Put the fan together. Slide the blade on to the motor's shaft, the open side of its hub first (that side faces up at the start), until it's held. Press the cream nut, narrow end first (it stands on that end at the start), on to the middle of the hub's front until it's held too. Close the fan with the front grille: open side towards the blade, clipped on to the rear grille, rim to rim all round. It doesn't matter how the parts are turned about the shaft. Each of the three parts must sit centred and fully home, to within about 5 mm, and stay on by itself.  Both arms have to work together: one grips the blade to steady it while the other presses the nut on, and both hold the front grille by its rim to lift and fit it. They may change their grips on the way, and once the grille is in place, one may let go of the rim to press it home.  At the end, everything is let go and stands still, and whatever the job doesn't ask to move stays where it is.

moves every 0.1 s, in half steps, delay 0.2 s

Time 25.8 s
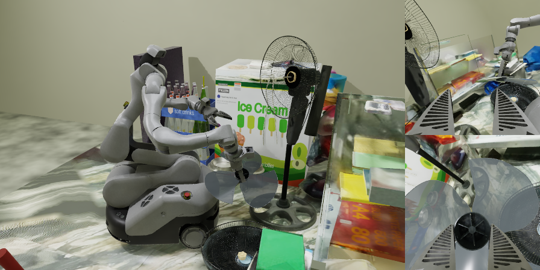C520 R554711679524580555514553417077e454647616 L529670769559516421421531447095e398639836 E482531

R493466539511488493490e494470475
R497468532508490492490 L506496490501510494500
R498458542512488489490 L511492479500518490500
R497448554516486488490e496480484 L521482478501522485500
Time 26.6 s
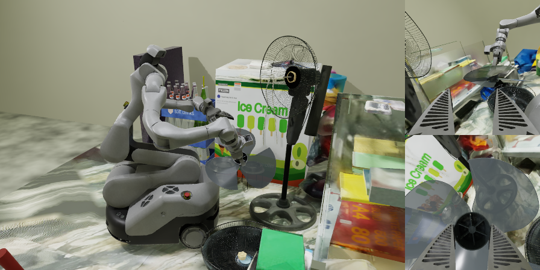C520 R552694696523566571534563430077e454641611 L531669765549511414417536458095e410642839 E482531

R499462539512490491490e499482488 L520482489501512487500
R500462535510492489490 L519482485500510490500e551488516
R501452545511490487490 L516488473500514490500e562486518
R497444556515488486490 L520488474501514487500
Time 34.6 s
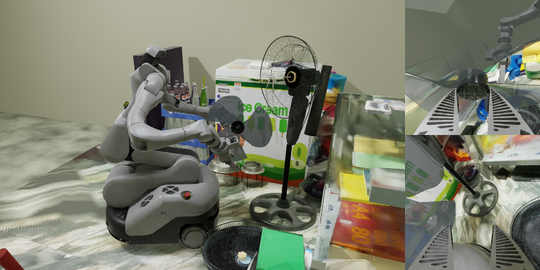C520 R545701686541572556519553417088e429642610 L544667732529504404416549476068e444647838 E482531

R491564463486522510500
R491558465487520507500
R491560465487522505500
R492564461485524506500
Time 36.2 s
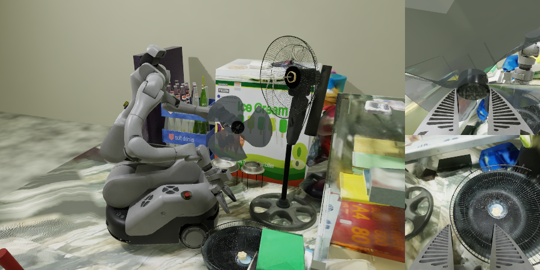C520 R540752652547588492455516412088e416659632 L544667732529504404416549476068e444647838 E482531

R497556464488524501500
R501554463488522501500e510534567
R505558462488522501500e515534577
R501560469490520500500
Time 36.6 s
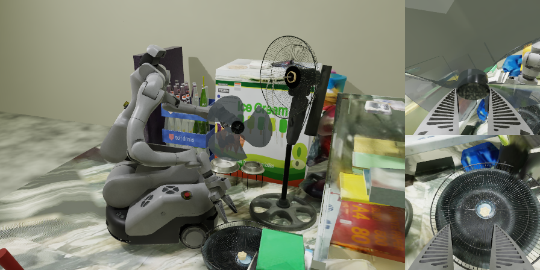C520 R540762644545587478443509418088e417665641 L544667732529504404416549476068e444647838 E482531

R507558469492516500500
R512560466494514499500
R517556467494512499500e537518559
R512534481496506499500e523512550
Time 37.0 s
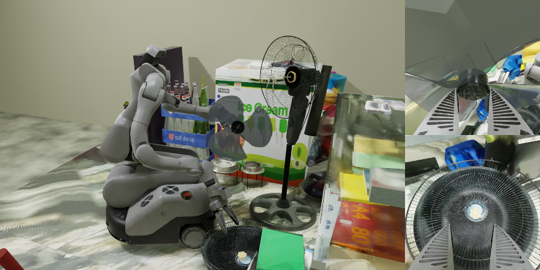C520 R540774636541585467433503426088e421670652 L544667732529504404416549476068e444647838 E482531

R509532494
R511532485
R515528478
R514520482498502500500e525506525
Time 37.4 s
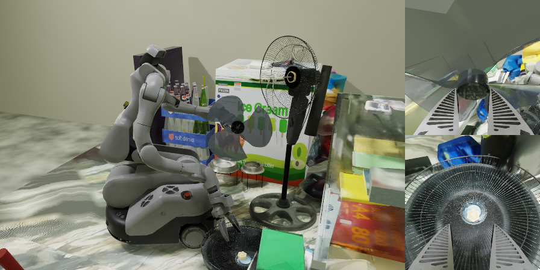C520 R542782632540584464431502428088e426672660 L544667732529503404416549476068e444647838 E482531

R513516485e521504528
R505518497
R503514495
R504510491
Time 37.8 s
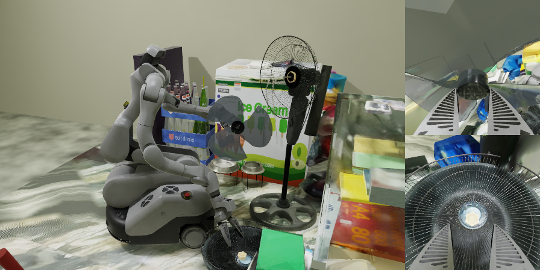C520 R545787629539584463430502429088e431673663 L544667732529503404416549476068e444647838 E482531

R506506490
R506506490
R506506490e510502516
R506506490e509502518
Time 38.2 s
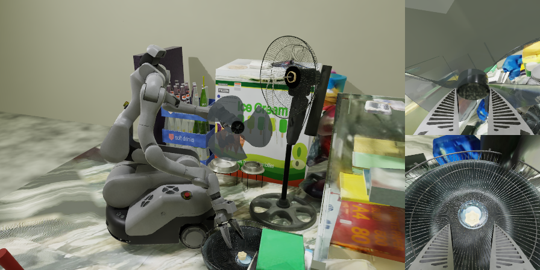C520 R546789629539585463430501429088e433673664 L544667732529503404416549476068e444647838 E482531

R498508500
R498502500
hold
R499500494
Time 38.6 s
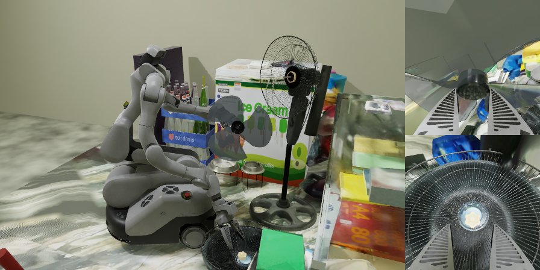C520 R547790628539584463430502429088e434673666 L544667732529503404416549476068e444647838 E482531

R499500494
R499500494
R499500496
R499500496
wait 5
R508518492500502500492
R515534486500504500492
R521534485500504498485
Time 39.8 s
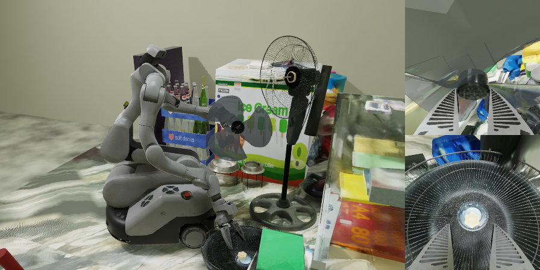C520 R546792627539584463430501429085e436673667 L544667732529503404416549476068e444647838 E482531

R520524489500502498490
R517520492
R515516494
R512512497
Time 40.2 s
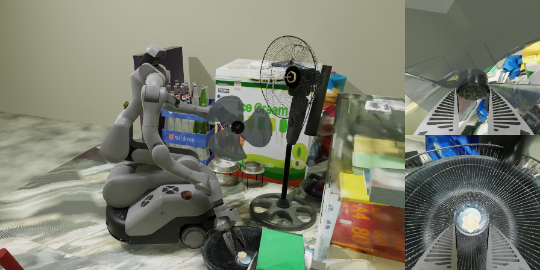C520 R549798624538584462428501430069e443673668 L544667732529503404416549476068e444647838 E482531

R510510498
R508508498
R508506498
R508508500
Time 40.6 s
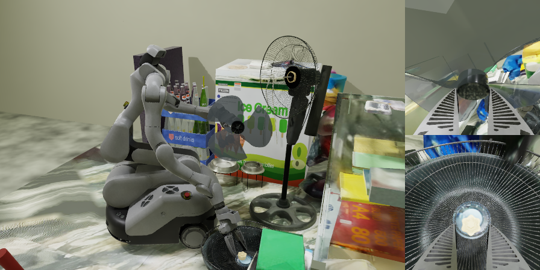C520 R550800623538584462428501430069e447673669 L544667732529503404416549476068e444647838 E482531

R508508498
R508506498
R506502501
R505498503
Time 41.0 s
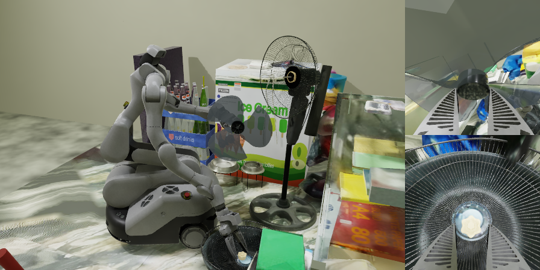C520 R551802622538584462428501430069e450672670 L544667732529503404416549476068e444647838 E482531

R503498503
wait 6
R500500500500502500495
R500500500500502500495
R500500500500500500492
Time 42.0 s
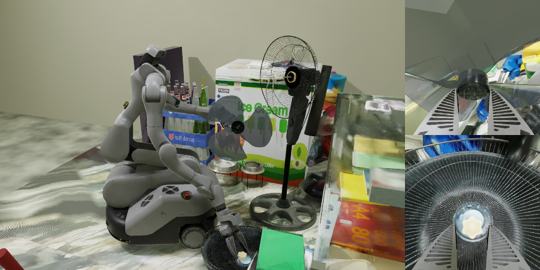C520 R552802623539584462428501430068e451672670 L544667732529503404416549476068e444647838 E482531

R500498498500500500492
R500500498500500500492
R497502497500500500492
R495502495499500502492
